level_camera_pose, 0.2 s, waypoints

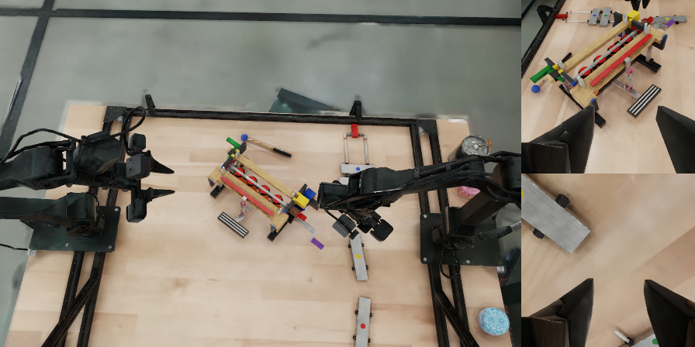R 261 1007 343, 6 99 11, -72 -3 69, 33. L -188 826 358, 80 59 13, 11 8 -99, 42. Camera 1070, 2 91 42, 100 -2 0
R565752336506599511428497569033 L453706340580559513511508401042

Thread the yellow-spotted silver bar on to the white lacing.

R566751324506598517409498542031
